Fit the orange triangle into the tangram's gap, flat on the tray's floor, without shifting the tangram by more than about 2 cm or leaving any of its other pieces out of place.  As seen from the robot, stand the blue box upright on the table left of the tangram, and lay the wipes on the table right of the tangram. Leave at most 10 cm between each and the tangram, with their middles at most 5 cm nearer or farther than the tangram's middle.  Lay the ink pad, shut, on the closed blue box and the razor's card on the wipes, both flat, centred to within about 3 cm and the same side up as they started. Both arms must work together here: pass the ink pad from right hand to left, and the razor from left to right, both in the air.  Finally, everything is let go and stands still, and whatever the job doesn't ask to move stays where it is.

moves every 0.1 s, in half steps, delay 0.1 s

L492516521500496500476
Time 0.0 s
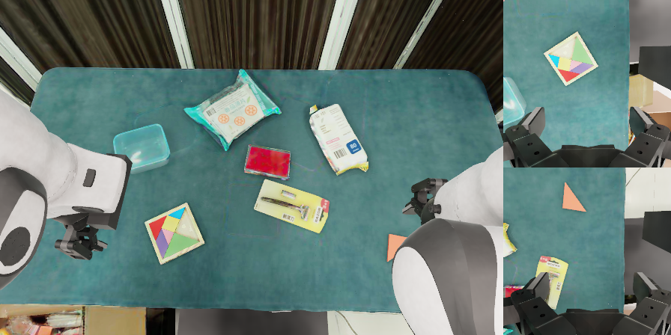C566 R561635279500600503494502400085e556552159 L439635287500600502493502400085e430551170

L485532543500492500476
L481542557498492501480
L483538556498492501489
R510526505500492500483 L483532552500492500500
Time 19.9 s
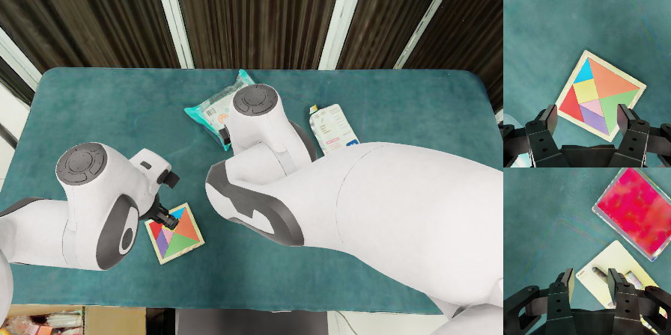C566 R503690327500600499588500548036e546559242 L448687305505600508581500441061e433545218

R559492531 L564510521503532497500
R558492529500498500500 L562510522503530497500
R559492531 L562510522501530497500
R557492532 L564510523501530496500
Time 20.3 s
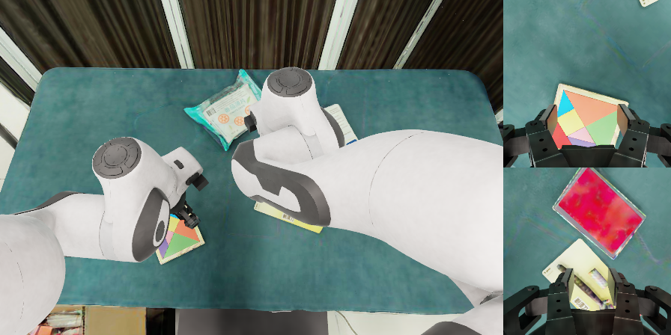C566 R516688334501600500588500548036e550559243 L461689308508599508564501423061e439546224

R557494532 L564510523501532496500
R557494532500498500500 L563512519501532497500
R559494531 L564510521501530497500
R559494531 L566510520501530496500
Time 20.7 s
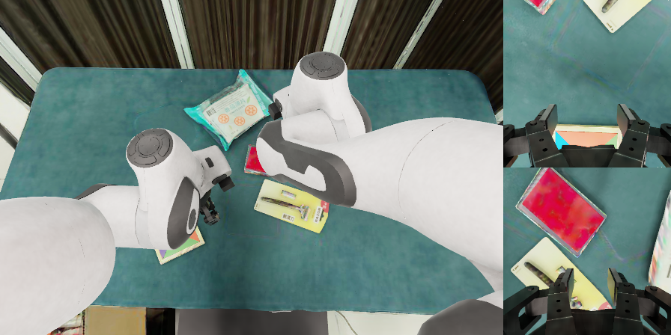C566 R529686341501600500587500549036e554560244 L475690312512599507544501410061e445549229

R559494531501498502500 L564510521501532496500
R557494534 L564510521501532496500
R559492531 L564510521499530496500
R557494532498498501500 L564510521499530496500
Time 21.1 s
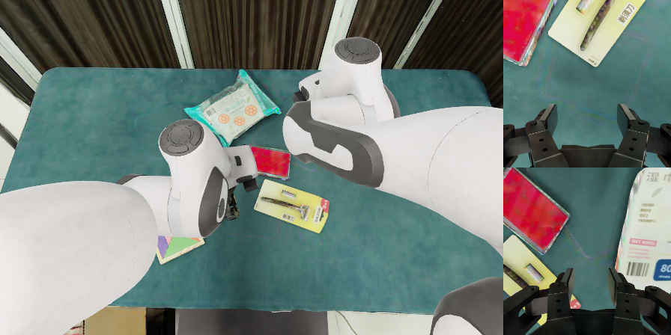C566 R542685347500600500587500550036e558561247 L488692316516599504522500402061e451552235

R557494532 L564512523499532496500
R554494531 L559510520501530496500
R544494525 L548510518499524496500
R532496519 L538506513499518496500
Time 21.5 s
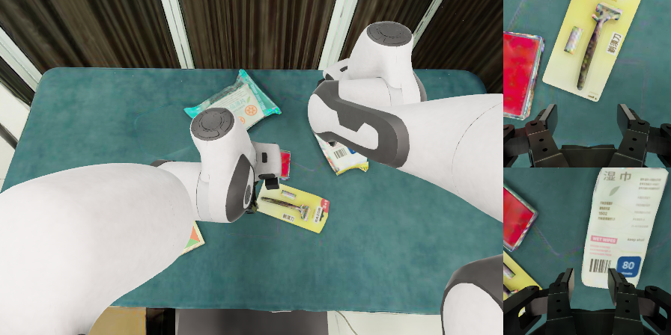C566 R554683353500600500586500550036e561564249 L500694320519598501500501400061e455555239

R515500512 L521504508499510498500
R516500510 L519504506499508498500
R516498510 L518506504499510498500
R521498512500498500500 L521506508499510498500
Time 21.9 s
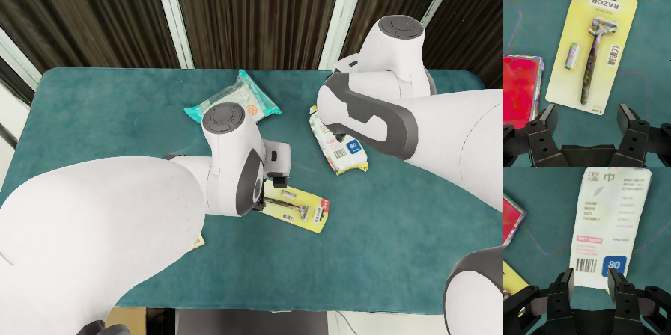C566 R557682356500600500586500550036e563565250 L505694321520598499492500400061e456557242

R516500510 L517506507499508498500
R511500507 L514504504497506499500
R511498507 L516504505497506499500
R513498508 L516504505499508498500
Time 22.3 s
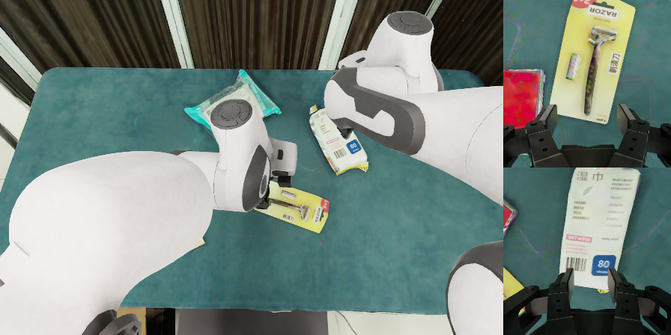C566 R560682357500600500586500551036e564566251 L508694322520598497487500401061e457558243

R513500508 L515506506500508500500
R508502504 L508504504
L503502503
hold
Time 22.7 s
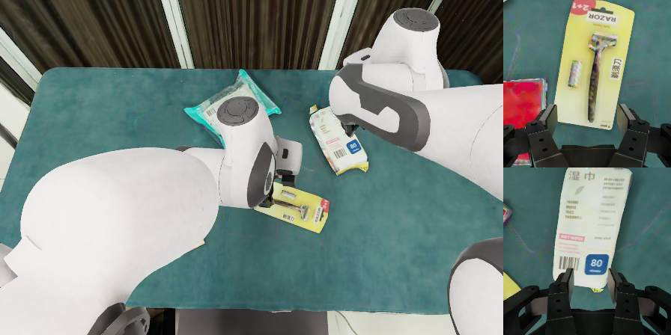C566 R562682358500600500586500551036e564566252 L510695323520598497484500401061e458560245

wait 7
L500522500
L496542501
L496552501
L499544503501498497500
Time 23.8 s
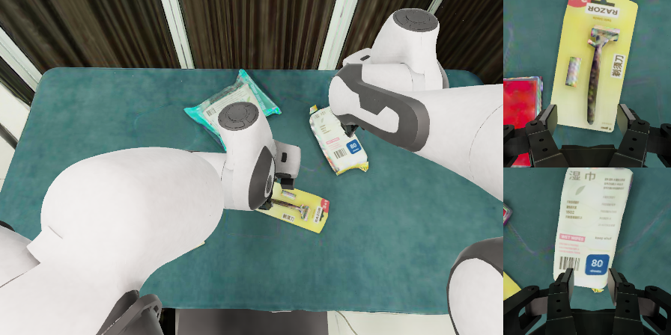C566 R562682358500600500586501551036e564566252 L509702323520598496484499401061e460562248

L503532501
L503532501
R485508526503500501500 L503522501
R472514549507502502500 L503510501
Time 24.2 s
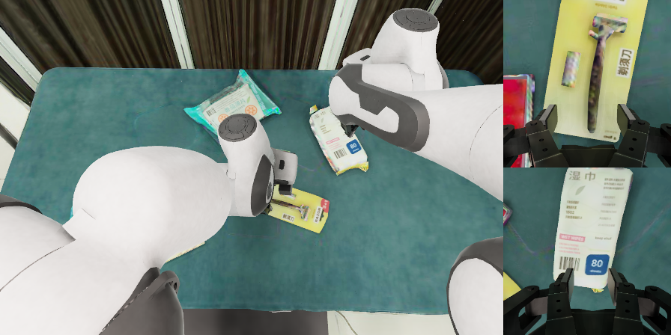C566 R561682359499600500586500551036e564568253 L509709323520598497484500401061e461566251

R464520564508504504500
R469518559508502504500
R473514559508502506500 L500500500500500500460
R469516559508504506500 L500498500500500500460
